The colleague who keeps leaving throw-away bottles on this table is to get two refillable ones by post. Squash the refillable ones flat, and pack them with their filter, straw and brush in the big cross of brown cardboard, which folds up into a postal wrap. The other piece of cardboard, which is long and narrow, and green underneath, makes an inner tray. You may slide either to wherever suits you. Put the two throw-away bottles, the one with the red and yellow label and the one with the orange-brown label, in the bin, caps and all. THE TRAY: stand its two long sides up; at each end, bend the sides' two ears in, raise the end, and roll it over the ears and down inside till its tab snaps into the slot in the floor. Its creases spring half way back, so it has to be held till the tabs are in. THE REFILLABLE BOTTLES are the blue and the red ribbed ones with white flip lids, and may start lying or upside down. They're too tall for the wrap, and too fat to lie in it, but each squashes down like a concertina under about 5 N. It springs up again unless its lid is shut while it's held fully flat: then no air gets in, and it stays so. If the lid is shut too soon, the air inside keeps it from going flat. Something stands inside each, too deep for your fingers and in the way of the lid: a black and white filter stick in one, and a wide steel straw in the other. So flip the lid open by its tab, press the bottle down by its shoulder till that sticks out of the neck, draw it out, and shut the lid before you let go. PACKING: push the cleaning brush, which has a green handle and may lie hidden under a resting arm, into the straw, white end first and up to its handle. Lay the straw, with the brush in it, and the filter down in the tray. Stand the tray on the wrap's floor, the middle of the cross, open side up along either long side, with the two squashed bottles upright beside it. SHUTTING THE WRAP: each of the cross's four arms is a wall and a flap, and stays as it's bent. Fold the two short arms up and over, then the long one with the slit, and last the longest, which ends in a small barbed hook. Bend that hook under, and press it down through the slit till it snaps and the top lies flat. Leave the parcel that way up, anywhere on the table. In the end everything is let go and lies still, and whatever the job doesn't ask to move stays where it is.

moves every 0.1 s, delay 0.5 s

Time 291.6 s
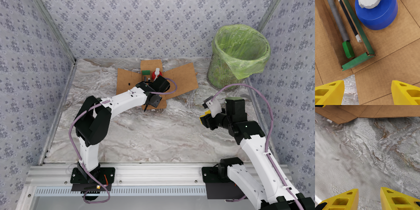C560 R552678342461571558582498557023 L487693376492583555583536458050

L501494478502525519494
L502496482503524518500
L502497486503523517500
L504495491504521514500
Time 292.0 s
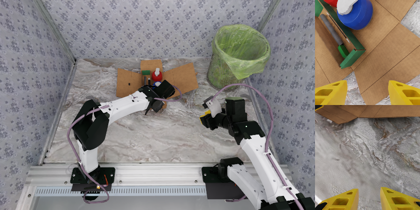C560 R552678342461571558582498557023 L490691369493581558564548440043

L505493494505518511500
L504493496505515508500
L504492497505513507500
L504491497505512506500
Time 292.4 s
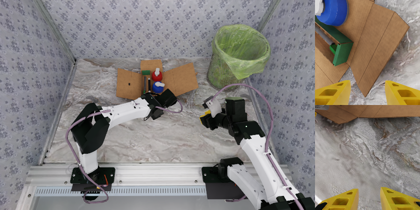C560 R552678342461571558582498557023 L490695363490581558539556427037

L505491497504511505500
L505491496504511505500
L504490497504509504500
L504488498504507502500
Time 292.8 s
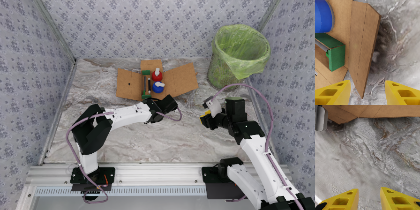C560 R552678342461571558582498557023 L490698361490580560521560423037

L503486499503504501500
L503485500503503500500
L503485500503503499500
L503485500503503499500
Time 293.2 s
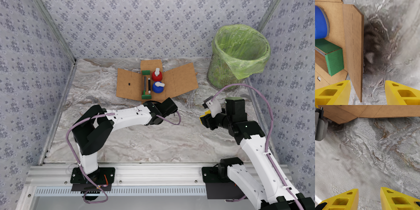C560 R552678342461571558582498557023 L491700360491579561511562422037

L503486500503502499500
L502490499
L501496499
hold
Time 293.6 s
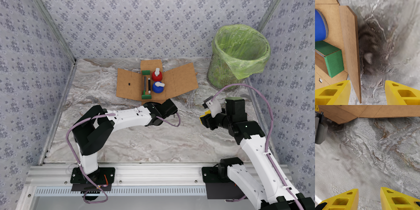C560 R552678342461571558582498557023 L491700360491578562508562422037

hold
hold
L499509507
L499517514498500501500
